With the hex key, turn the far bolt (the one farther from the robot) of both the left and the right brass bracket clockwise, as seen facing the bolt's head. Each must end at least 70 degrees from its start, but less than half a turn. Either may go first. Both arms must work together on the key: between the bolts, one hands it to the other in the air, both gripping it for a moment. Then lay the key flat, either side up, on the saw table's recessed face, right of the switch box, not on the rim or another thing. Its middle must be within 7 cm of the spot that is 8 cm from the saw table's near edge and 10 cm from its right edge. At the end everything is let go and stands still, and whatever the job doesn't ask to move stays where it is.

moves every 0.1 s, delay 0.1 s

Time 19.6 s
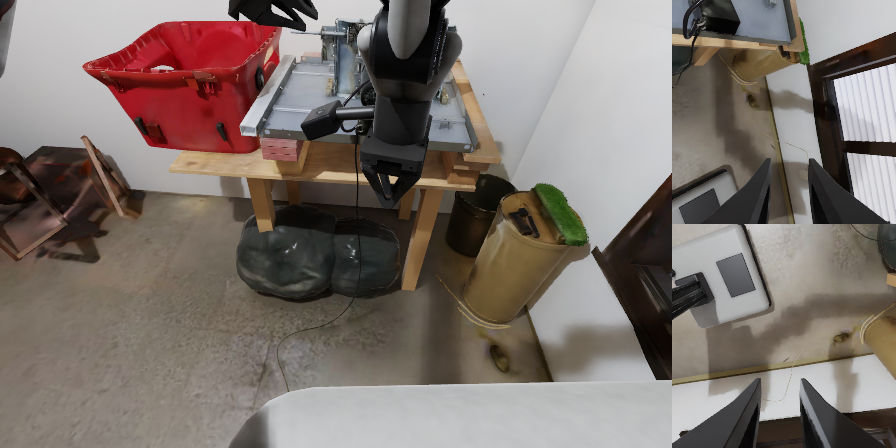C545 R513574334500600500530500595024e575504296 L487536388568565534573437473023e445507296

B519505502
B519504502
B519504503
B519504503
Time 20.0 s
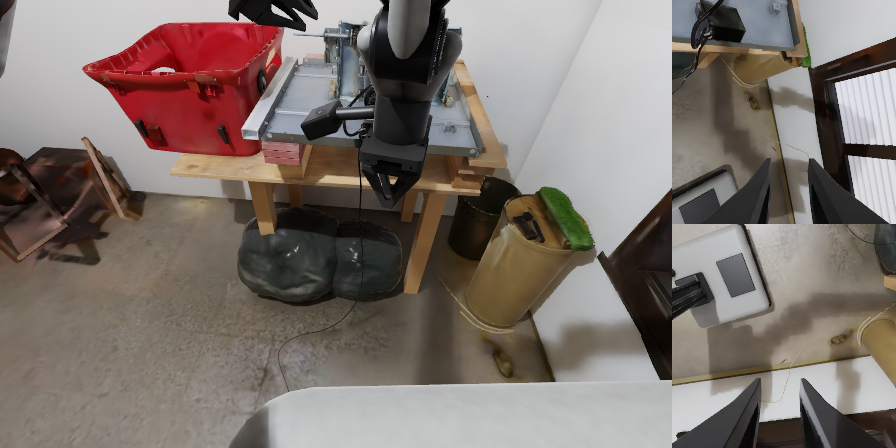C545 R518570332500600500530500595024e580500294 L492532386569565534573437473023e450503294

B519505502
B519505502
B519505502
B519505503
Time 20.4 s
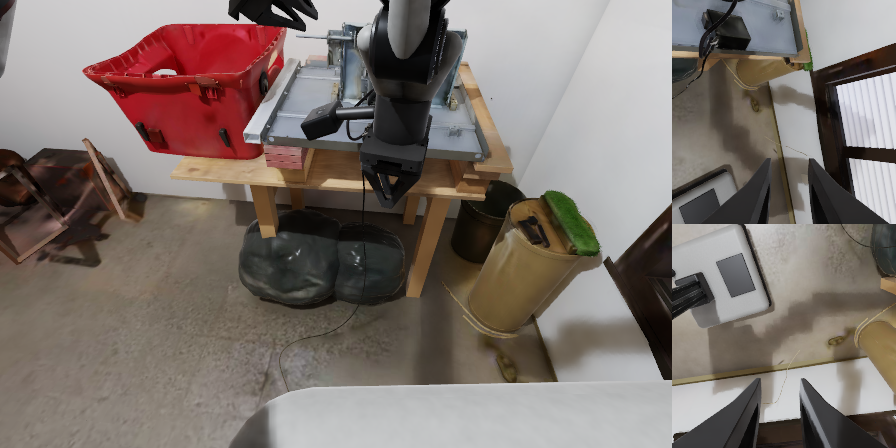C545 R516572334500600500529500596024e578502297 L490533388568565534573437473023e448504295

B519505503
B519505502
B519504502
B519504502
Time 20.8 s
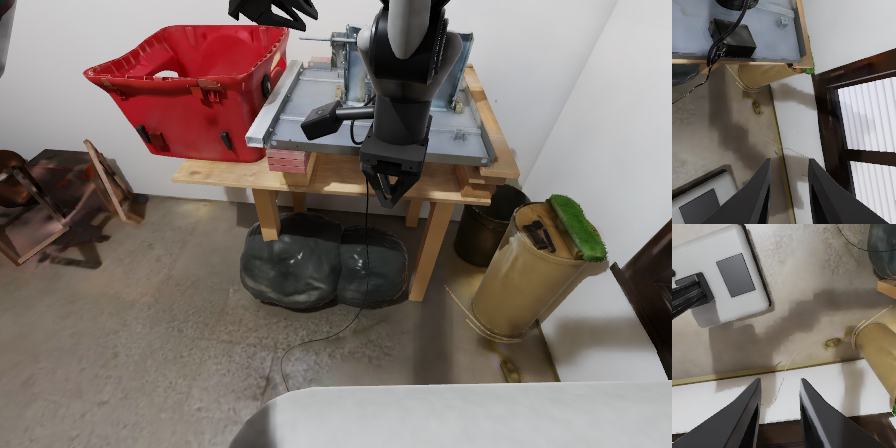C546 R520569331500600500529500596024e582499294 L493531384568565535573437474023e452501292

B520504502
B520505503
B519505503
B519505503
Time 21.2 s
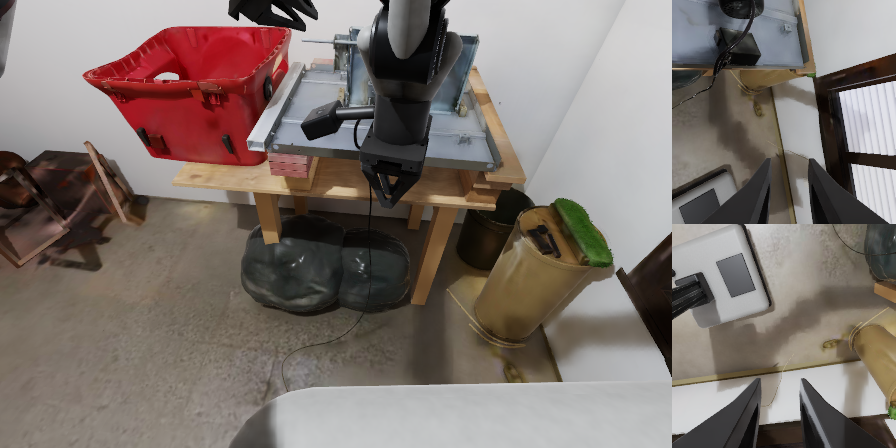C545 R517573334500600500529500596024e579503296 L491535388568565534573437473023e449505296

B519505502
B519505502
B519505502
B519504502
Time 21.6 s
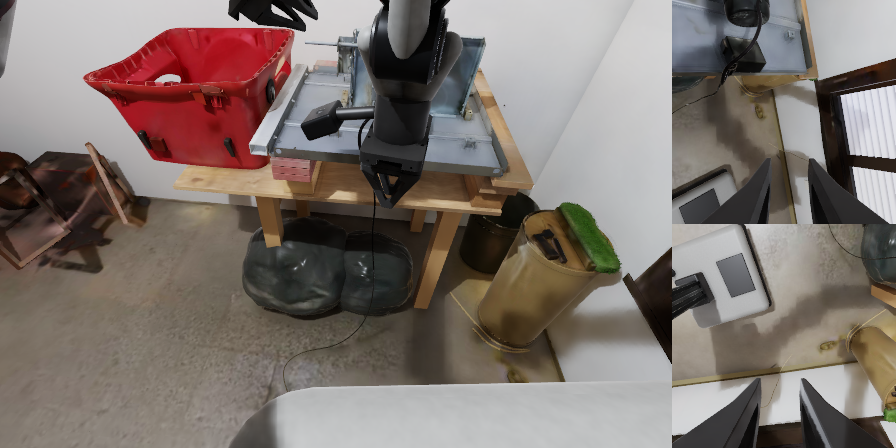C545 R521576332500600500529500596024e583506295 L495537386568565534573437473023e453508294

B519504503
B519504503
B519505503
B519505502
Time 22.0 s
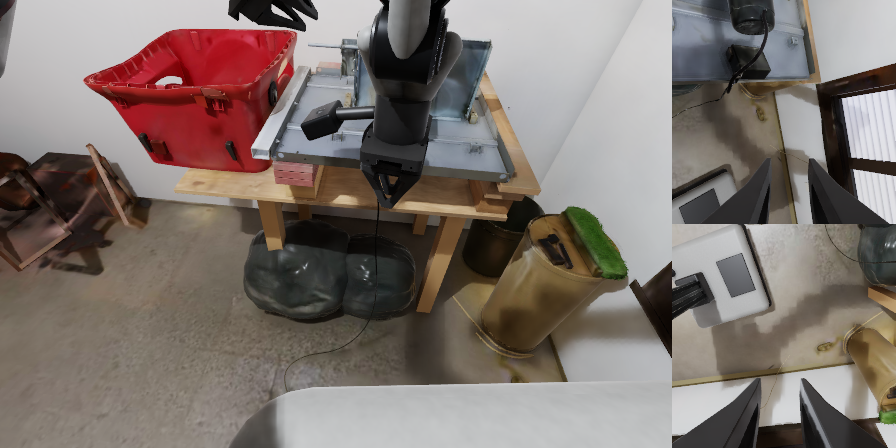C545 R517572333500600500529500596024e579502295 L491534387568565534573437473023e449504295

B519505502
B519505502
B519505502
B519504502
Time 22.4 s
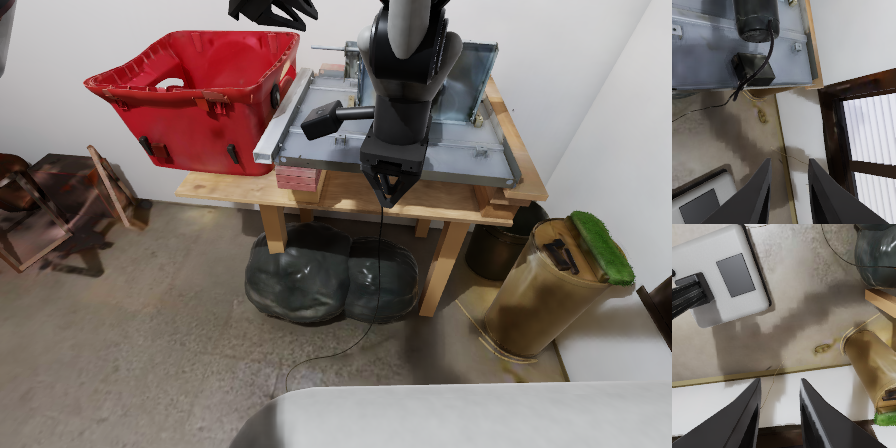C545 R518571336500600500529500596024e580501299 L491533390568565535573437474023e450503297

B519504503
B519504503
B519505502
B519505502
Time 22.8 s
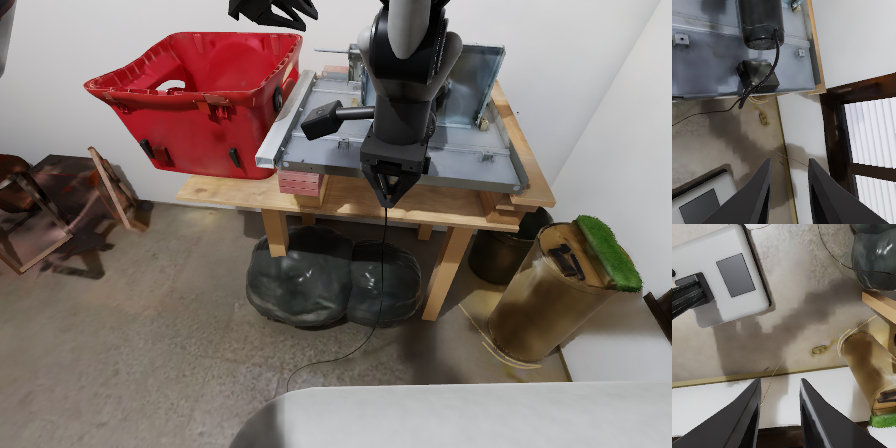C546 R519575331500600500530500595024e580505293 L493537385569565534573437473023e450507293

B519505503
B519505503
B519505503
B520505502
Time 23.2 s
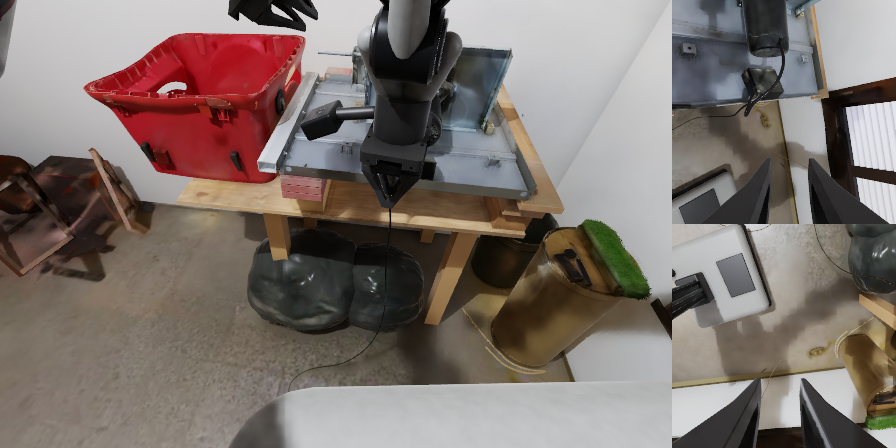C545 R517574332500600500529500596024e579504295 L491535386568565534573437473023e449506294

B520504502
B519504502
B519504502
B519505502
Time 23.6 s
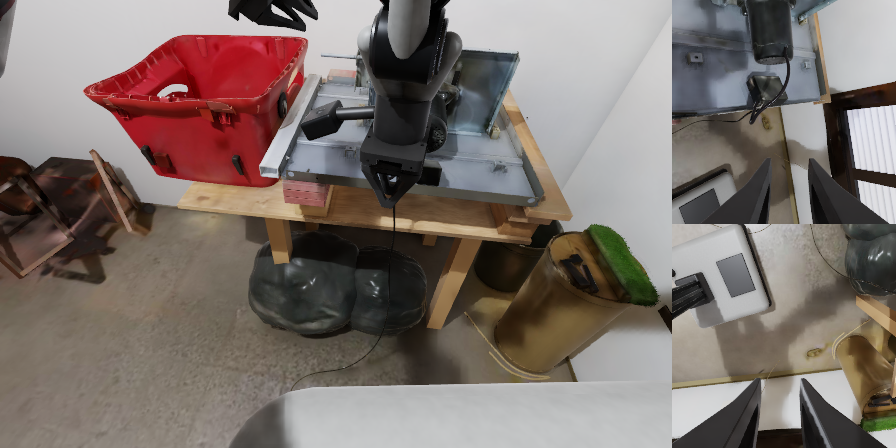C545 R518569330500600500529500596024e579499292 L491530384568565534573437473023e449501292

B519505503
B519505503
B519505503
B519504502
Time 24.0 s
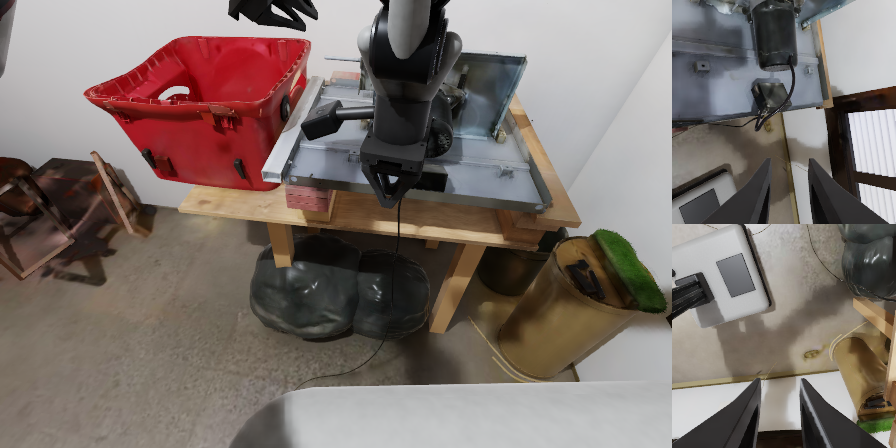C546 R516576336500600500530500595024e577506299 L490538391569565534573437473023e447508299

B519504502
B519504502
B519505502
B519505503
